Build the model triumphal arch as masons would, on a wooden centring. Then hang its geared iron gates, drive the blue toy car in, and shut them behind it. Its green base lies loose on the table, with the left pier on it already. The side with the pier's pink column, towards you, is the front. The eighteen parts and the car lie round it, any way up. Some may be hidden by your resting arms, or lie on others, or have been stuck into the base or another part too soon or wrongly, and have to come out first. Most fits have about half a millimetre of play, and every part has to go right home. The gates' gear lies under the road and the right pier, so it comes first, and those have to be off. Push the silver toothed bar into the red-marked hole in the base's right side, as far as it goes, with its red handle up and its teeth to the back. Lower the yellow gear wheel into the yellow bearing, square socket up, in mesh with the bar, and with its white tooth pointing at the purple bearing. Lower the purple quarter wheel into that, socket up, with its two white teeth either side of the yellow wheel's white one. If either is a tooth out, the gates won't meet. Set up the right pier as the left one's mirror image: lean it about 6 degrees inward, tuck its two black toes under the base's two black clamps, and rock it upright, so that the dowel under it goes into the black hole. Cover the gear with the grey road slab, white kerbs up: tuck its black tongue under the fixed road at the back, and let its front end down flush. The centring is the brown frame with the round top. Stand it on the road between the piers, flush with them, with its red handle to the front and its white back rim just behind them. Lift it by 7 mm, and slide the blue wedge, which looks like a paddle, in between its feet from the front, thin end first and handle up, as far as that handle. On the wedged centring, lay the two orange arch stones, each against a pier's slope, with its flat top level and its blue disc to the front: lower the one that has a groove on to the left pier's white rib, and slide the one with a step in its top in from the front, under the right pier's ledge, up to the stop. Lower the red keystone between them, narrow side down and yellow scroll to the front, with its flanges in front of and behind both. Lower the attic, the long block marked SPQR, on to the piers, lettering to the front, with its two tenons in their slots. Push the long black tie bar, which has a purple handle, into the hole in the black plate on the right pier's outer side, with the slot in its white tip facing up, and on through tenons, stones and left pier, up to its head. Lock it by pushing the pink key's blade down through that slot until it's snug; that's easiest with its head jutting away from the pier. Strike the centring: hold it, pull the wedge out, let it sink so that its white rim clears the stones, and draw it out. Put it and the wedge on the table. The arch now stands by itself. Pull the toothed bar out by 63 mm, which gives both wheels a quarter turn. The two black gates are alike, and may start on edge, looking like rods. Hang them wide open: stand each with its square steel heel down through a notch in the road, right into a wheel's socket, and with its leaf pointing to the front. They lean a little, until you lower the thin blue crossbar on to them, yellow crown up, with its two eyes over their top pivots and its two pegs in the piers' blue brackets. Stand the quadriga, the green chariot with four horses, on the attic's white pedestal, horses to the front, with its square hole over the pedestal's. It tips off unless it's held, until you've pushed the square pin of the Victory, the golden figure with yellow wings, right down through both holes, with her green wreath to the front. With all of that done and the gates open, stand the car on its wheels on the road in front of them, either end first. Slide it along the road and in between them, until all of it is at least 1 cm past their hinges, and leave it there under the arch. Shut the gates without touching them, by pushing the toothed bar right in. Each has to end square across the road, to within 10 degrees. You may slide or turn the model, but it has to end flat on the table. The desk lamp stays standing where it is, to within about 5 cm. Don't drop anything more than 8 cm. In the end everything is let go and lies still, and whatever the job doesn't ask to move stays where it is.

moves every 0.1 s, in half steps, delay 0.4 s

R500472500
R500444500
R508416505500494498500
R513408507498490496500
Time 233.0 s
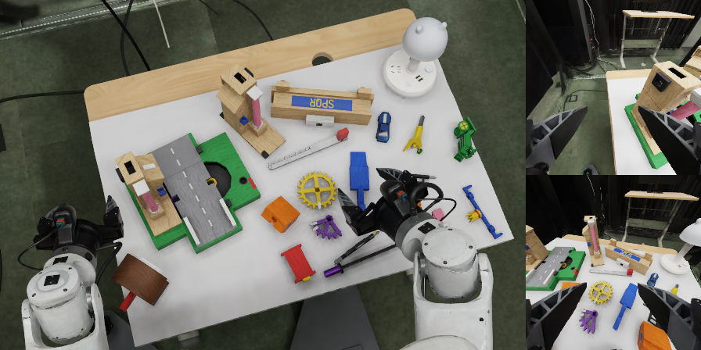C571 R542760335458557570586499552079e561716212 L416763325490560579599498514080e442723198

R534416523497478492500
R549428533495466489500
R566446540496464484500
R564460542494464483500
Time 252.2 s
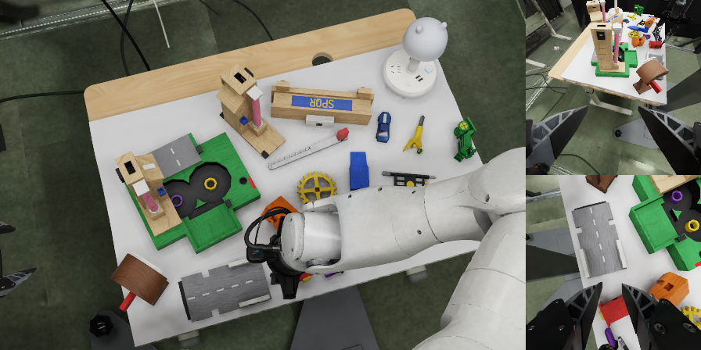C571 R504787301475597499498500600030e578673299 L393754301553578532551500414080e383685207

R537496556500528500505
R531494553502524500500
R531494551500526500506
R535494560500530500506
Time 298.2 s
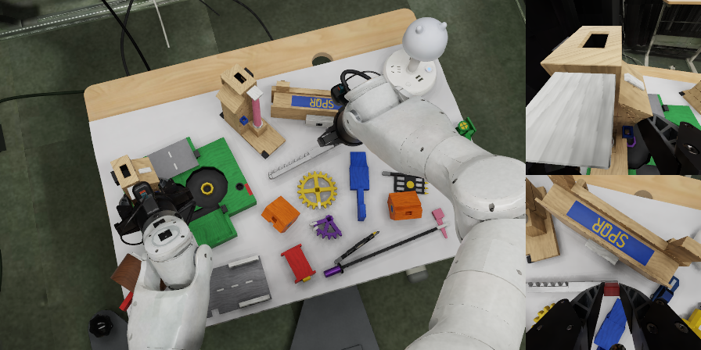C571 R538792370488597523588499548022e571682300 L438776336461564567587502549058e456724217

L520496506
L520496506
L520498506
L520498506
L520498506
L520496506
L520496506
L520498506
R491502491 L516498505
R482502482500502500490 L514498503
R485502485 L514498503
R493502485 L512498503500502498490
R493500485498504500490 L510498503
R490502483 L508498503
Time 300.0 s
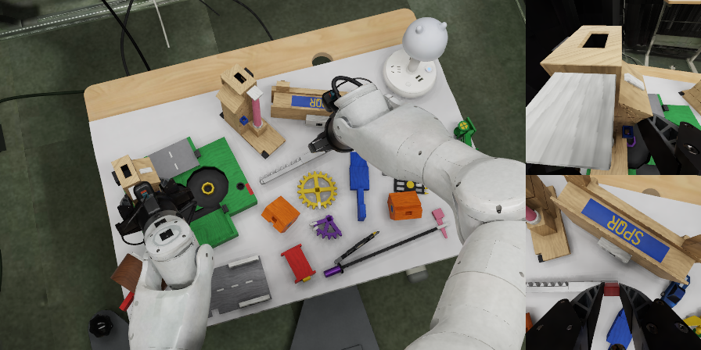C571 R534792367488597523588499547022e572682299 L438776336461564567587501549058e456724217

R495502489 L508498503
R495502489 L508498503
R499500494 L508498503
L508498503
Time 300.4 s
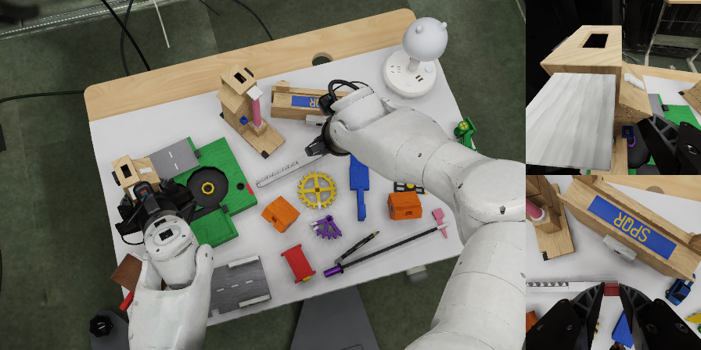C571 R532792365489597523589499546022e573682299 L438776336462564566587501549058e456724217

L508498503
L508498503
L508498503
L508498503
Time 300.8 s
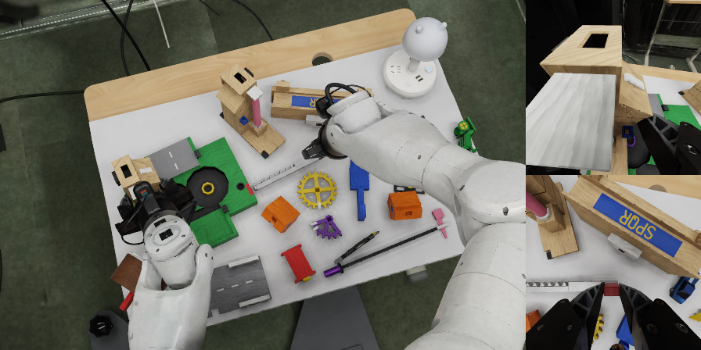C571 R531793364489597523589499546022e573682298 L438776336462564566587501549058e456724217

L508498503
L508498503
L508498503
L508498503
L508498503
L508498503
L508498503
L508498503
R494502495 L508498503
R489502493 L506498503
R485502493 L508498503
R484500495 L508498503
R486500495 L506498503
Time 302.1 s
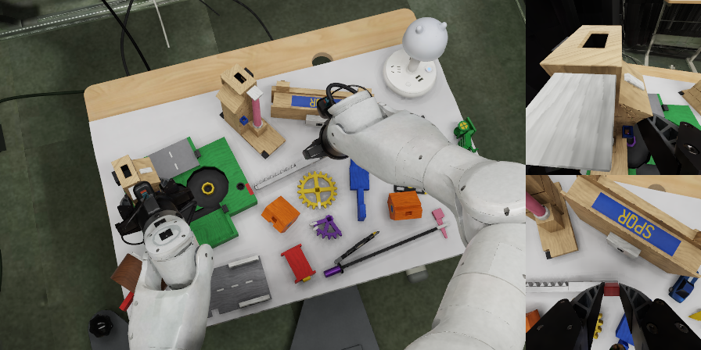C571 R531793363489597523589499546022e573682298 L438776336462564566587501549058e456724217

R486500495 L508498503
R486500495 L508498503
R486500497 L508498503
R486500497 L508498503
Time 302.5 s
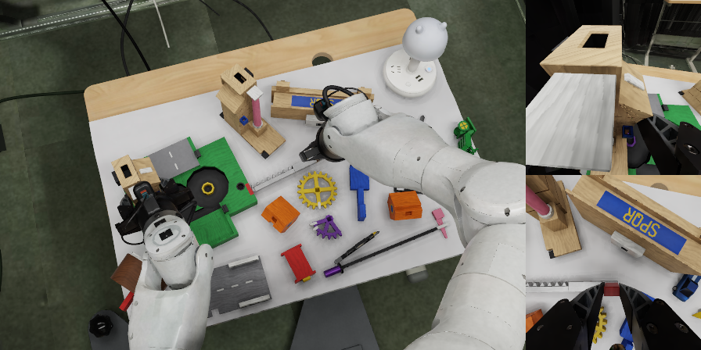C571 R530793362489597523589499546022e573683298 L438776336462564566587501549058e456724217

R484500495 L506498503
R486502495 L506498503
R490502497 L508498503
R494500499 L508498503
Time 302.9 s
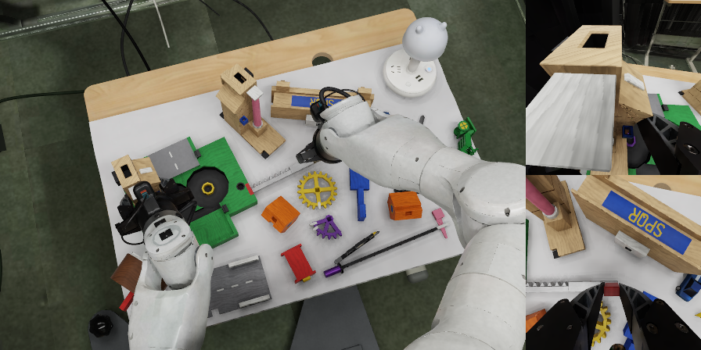C571 R528793361489597523589499546022e573683298 L438776336462564566587501549058e456724217

R494500499 L508498503
R496500500 L506498503
L506498503
L508498503
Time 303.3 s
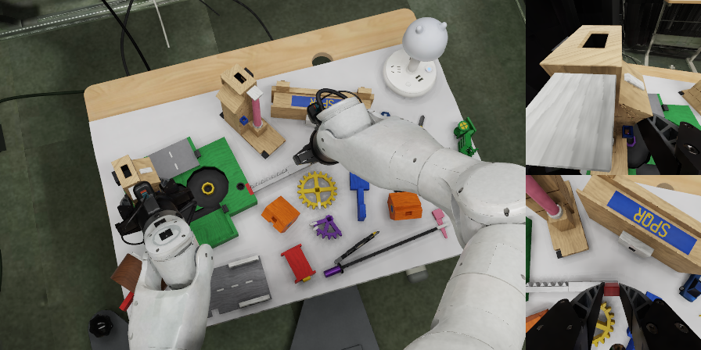C571 R527793361489597523589499546022e573683298 L438776336462564566587501549058e456724217

L508498503
L506498503
L506498503
L508498503
L508498503
L506498503
L506498503
R487500493 L508498503
R475500488 L508498503
R467500483 L506498503
R469500483 L506498503
R468500481 L508498503
R464500480 L508498503
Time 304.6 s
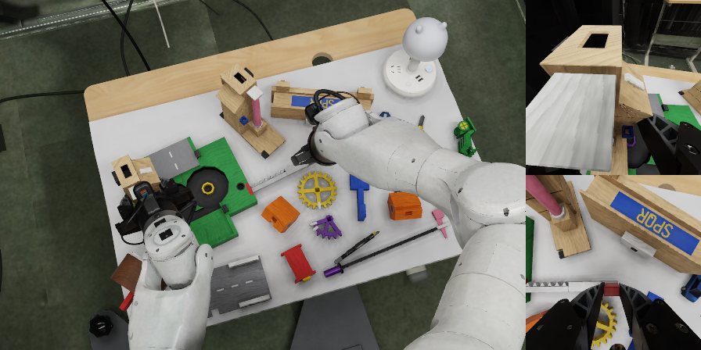C571 R524793360489597523589499546022e572683298 L438776336462564566587501549058e456724217

R464500480 L506498503
R467500483 L506498503
R473500485 L508498503
R481500490 L508498503
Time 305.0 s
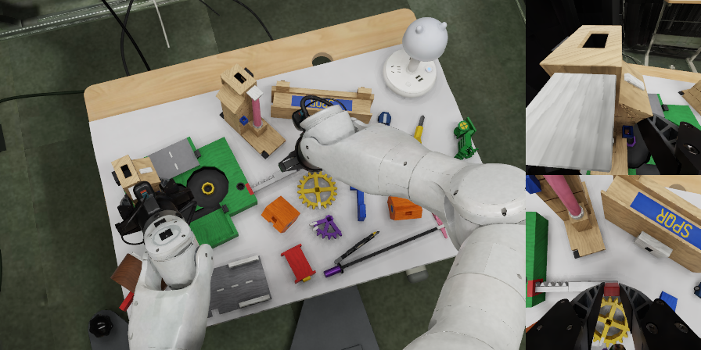C571 R519793357489597523589499546022e571684298 L438776336462564566587501549058e456724217

R477502488 L506498503
R471500485 L506498503
R467500483e494514495 L508498503
R479500490e497514494 L508498503
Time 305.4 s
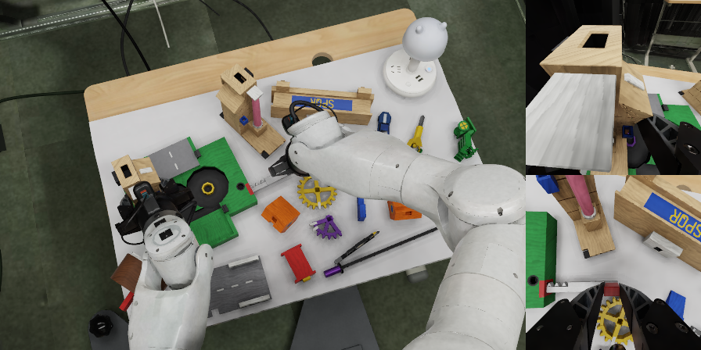C571 R515793355491597524589498545022e570686299 L438776336462564566587501549058e456724217

R477502486 L508498503
R473500485 L508498503
R475500486 L506498503
R477500488 L508498503
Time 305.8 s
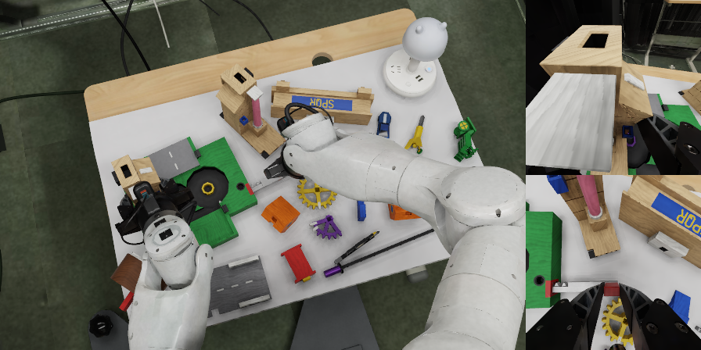C571 R513793354491597524589498545022e569687298 L438776336462564566587501549058e456724217

R477500488 L508498503
R481500490 L508498503
R487500493 L508498503
R487500493 L508498503
